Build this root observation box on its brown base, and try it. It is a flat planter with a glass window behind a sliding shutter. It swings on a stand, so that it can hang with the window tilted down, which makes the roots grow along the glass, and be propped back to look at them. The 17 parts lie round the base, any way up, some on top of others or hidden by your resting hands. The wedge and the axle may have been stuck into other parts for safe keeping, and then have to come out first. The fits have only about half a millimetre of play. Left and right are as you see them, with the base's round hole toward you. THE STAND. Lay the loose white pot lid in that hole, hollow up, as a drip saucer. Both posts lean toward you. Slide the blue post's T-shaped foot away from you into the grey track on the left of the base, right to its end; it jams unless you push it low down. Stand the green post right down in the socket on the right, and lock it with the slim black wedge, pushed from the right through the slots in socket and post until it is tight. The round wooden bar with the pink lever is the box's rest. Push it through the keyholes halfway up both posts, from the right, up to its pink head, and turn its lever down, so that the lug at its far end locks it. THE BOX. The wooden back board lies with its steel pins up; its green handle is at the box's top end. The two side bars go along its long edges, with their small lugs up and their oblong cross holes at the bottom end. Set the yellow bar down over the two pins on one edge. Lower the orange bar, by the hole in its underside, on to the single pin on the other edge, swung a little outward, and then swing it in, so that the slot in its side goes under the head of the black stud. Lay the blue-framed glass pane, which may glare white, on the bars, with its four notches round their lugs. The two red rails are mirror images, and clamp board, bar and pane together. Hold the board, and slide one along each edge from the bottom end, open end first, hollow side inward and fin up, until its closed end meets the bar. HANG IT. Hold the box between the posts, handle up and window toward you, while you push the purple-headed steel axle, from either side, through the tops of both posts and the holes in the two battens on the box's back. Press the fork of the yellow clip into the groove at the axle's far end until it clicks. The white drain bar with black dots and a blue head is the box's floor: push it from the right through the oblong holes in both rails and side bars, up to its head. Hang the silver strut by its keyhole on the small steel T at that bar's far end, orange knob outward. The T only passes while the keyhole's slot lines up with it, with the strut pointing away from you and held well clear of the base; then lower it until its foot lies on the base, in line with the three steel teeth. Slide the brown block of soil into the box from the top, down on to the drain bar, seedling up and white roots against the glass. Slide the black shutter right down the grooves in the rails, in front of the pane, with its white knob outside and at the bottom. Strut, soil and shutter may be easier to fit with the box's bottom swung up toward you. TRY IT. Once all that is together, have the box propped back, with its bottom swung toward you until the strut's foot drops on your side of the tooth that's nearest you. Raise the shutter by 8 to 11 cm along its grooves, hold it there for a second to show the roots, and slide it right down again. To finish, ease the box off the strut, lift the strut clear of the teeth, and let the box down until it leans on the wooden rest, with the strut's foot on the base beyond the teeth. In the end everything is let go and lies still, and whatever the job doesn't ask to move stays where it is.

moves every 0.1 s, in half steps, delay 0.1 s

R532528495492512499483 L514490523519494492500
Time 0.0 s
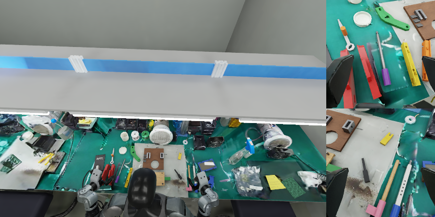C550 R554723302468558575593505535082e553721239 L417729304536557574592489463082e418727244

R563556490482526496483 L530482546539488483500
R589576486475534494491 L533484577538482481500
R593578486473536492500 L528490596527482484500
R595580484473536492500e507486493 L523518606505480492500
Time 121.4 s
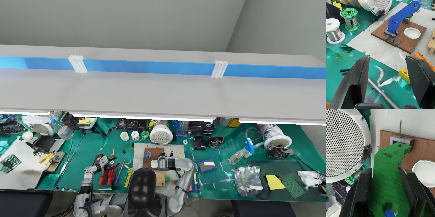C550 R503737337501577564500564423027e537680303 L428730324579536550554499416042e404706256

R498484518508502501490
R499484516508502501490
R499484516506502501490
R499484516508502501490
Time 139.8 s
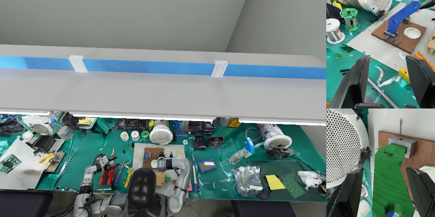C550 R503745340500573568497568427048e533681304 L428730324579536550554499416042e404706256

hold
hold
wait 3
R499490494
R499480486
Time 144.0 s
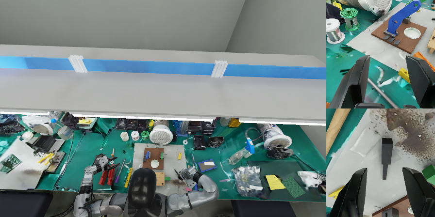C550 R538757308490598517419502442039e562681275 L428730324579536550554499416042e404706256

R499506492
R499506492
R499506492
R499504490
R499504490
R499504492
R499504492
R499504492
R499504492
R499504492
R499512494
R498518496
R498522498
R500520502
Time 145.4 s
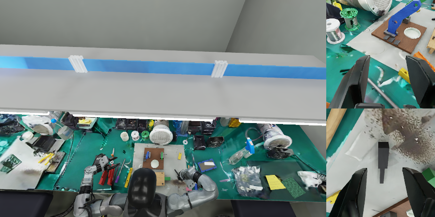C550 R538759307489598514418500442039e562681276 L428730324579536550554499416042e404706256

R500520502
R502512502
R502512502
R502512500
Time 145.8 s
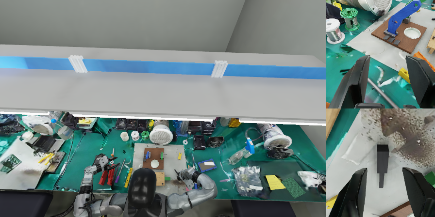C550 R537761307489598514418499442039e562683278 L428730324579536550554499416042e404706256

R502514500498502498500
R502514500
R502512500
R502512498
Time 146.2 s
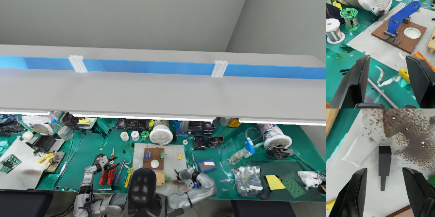C550 R537763308490598514418500443039e562684279 L428730324579536550554499416042e404706256

R500510498
R500510498
R500510498
R502510498
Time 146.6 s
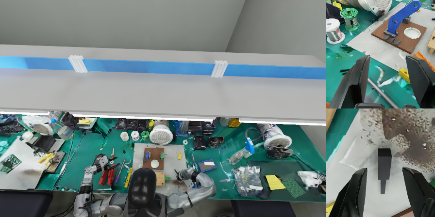C550 R537765308490598514418499443039e561685280 L428730324579536550554499416042e404706256

R502510498
R502510498
R500512500
R502512500
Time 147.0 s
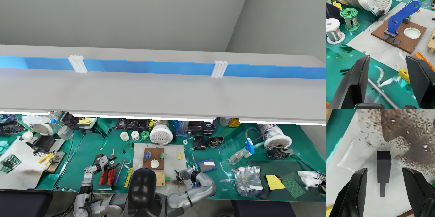C550 R537766308489598514418499443039e561686281 L428730324579536550554499416042e404706256

R502510500
R504508500
R502504498
R502504498
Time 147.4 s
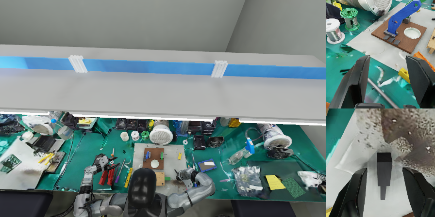C550 R537767308489598514417499444039e561687281 L428730324579536550554499416042e404706256

R502502498
R502502498
R502502496
R502502498
R502502498
R504502498
R502502498
R502502498
R502502498
R502502496
R502502496
R502502498500498500461
R502502498500498500461
R502502498500498500476
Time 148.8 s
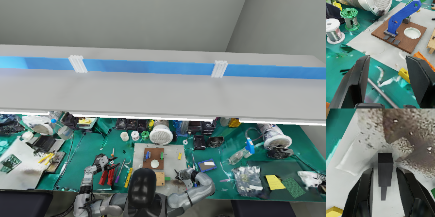C550 R537767308490598514418499443019e561687281 L428730324579536550554499416042e404706256

R504502498500500500487
R502502498500500500487
R502502498500500500487
R502502498
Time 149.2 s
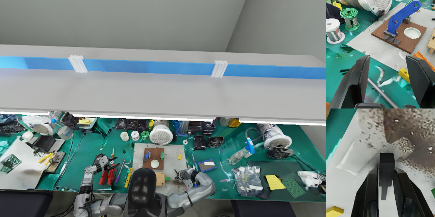C550 R537767308489598514418499443014e561687281 L428730324579536550554499416042e404706256

hold
R502502498
R502502498
R502502498
R502502496
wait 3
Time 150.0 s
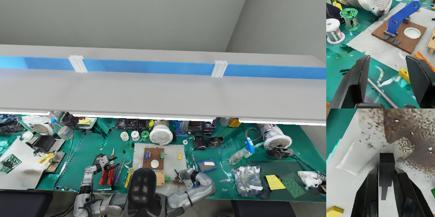C550 R537768308489598515418499443014e561686281 L428730324579536550554499416042e404706256

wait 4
R502478498 L531522513496500504460
R500454498 L563544527495498508460
R493446509500492500490 L585562533491498513472
R482452520500484504490 L589570530489498513491
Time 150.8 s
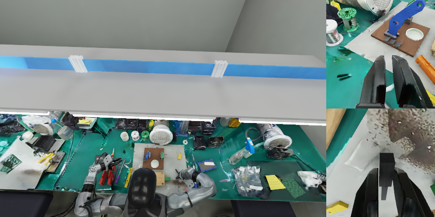C550 R538763308491599515418501442014e561684280 L435734327577538550554500416004e404707259

R479470540500468502490 L589574528487498513500
R479480558502458502490 L587578529487498515500
R480488570504452500490 L587580527485498515500
R481488576506452499490 L586580525485498515500
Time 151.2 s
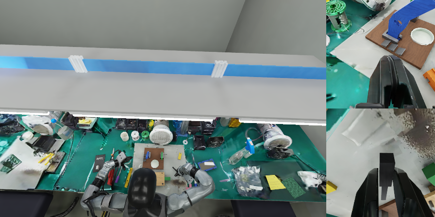C550 R534759313486599510431497428014e559683283 L451744335574545550556500417000e406713267

R479490578508450501490 L578576521487498515500
R481490578508452501490 L568570520489498515500
R486494569506454499490 L550560522493498513500
R491498561504460500490 L538550523497500508500
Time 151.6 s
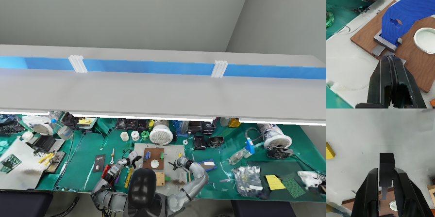C550 R529759326482598507457499410014e552682293 L465755340571552548557498418000e413721277

R495500557504464500490 L519530514
R493498559506466499490 L509514507
R493496559508468499490 L504500504
R493496559508470499490 L506496503
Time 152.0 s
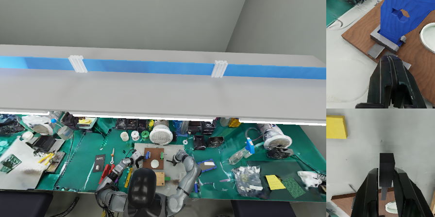C550 R526761333480598502479498402014e543683300 L468761341569556547557498418000e417725280

R497498554506472499490 L508494503
R495498555508474499490 L508492503
R500490544508484499490 L508492503
R503484532508494499490 L508494503
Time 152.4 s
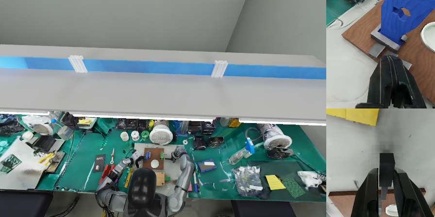C550 R524763339479598498496498400014e537689304 L468761341569556547557498418000e417725280

R506482520508498499490 L508494503
R501486516 L508492503
R501486514 L506492503
R502486518506502497490 L506492503
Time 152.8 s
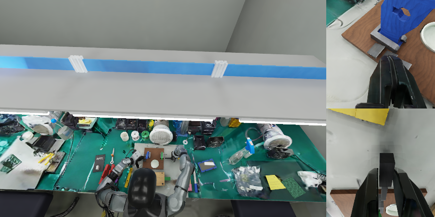C550 R525763340479598498498498400014e536690304 L468761341569556547557498418000e417725280

R502486518506502497490 L508492503
R502486518506502497490 L506492503
R502484518506500499490 L506492503
R501484516506500499490 L508492503
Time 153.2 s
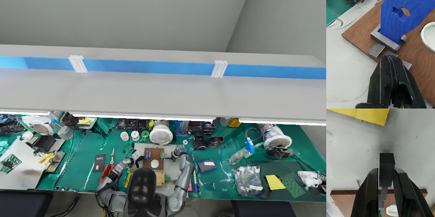C550 R525763340479598498498498400014e536690304 L468761341569556547557498418000e417725280

R501484516506500499490 L506492503
R501486516 L506494503
R501486516506502499490 L508492503
R502486518506502499490 L506492503
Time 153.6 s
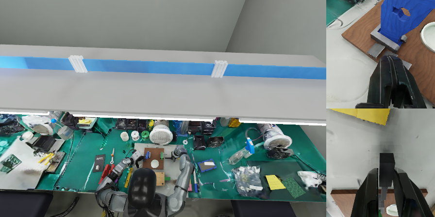C550 R525763340479598499498498400014e536690304 L468761341569556547557498418000e417725280

R501486516 L506498503
R501486516506502499490 L506500503
R499486514 L506504503
R499486514 L508504501
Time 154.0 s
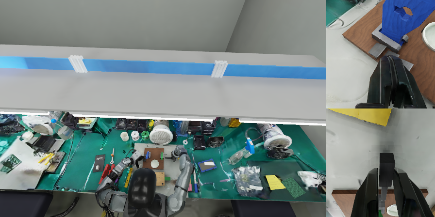C550 R525763340479598498498498400014e536690304 L468761342568556547558499418000e417725280

R501484516506502499490 L506504499
R504484520506502499490 L506504499
R502484518506500499490 L506506497500502500500
R502484520508500499490 L506506497
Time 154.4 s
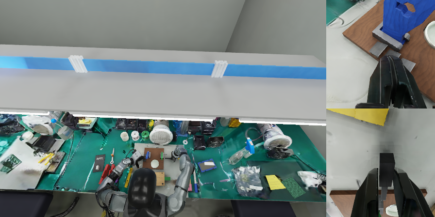C550 R525763340479598498498498400014e536691304 L468762342568555548558499418000e417725280

R499486516506500499490 L506506495498502502500
R499486516 L506506495
R501484516 L506506495
R499484516506502499490 L506506495
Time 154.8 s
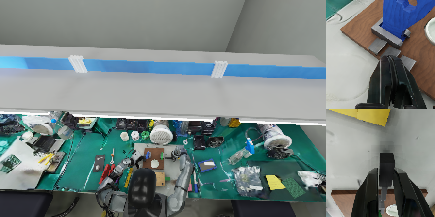C550 R525763340479598498498498400014e536691304 L468763342568556547558498419000e417726280

R499486516506502499490 L506508495
R502484518506502499490 L504510496498502502500
R502484518506500499490 L503512494
R502484518506500499490 L503512494
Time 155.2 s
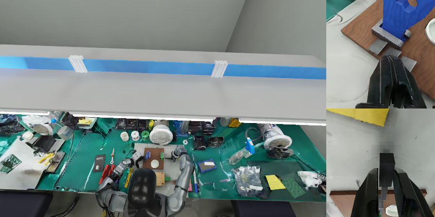C550 R525764340479598498498498400014e536691304 L468764342568556548558499419000e417726280

R500484518506500499490 L503510494
R499486516506502499490 L503510494
R499486516506502499490 L503510492
R499486514506502499490 L503510492
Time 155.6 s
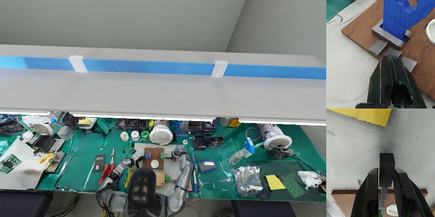C550 R525763340479598498498498400014e536691304 L468764342568555548558499419000e418726280

R499484516506502499490 L503510492
R499484516506500499490 L503510492
R502484520508500499490 L503510492
R500482520508500499490 L503510494
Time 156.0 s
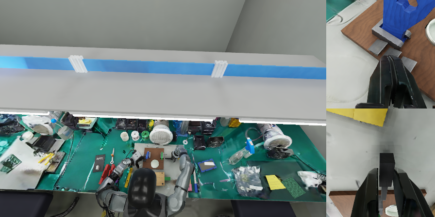C550 R525764340479598498498497400014e536691304 L468764342568555548558499419000e418726280

R502484520508502499490 L501508494
R502484518506502497490 L501508494
R502484518506502497490 L499508494
R502484518506500499490 L499508494
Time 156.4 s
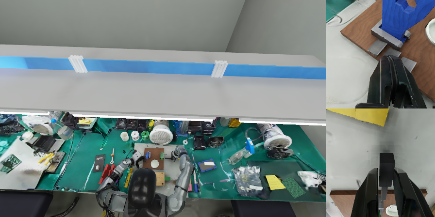C550 R525764340479598498498498400014e536691304 L468764342568556548558500418000e418726280

R500482518506500499490 L499508494
R500482520508500499490 L499508494
R499484516506500499490 L499508494
R499484516506500499490 L500508496
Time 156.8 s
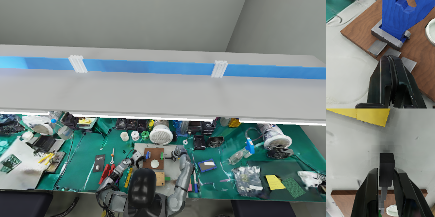C550 R525763340479598498498498400014e536691304 L468764342568556548558500418000e418726280

R502484518506500499490 L500508496
R500484518506502499490 L500506496
R502484520508502499490 L500506496
R501486516506502499490 L500506496
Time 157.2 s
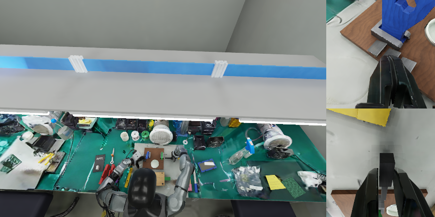C550 R525763340479598499498498400014e536691304 L468764342568555548557500418000e418726280

R499484516 L500506496
R500484518506500499490 L500506496
R500484518506500499490 L500506496
R500484518506500499490 L500506496
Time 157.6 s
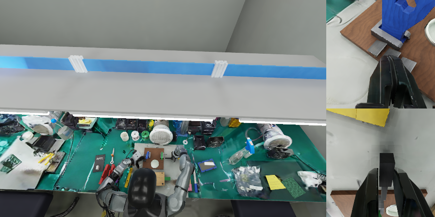C550 R525763340479598498498498400014e536691304 L468764342568555548557500418000e418726280

R499486516506500499490 L500506496
R499486516506502499490 L500506496
R499486516506502499490 L500506496
R499486514 L500506496
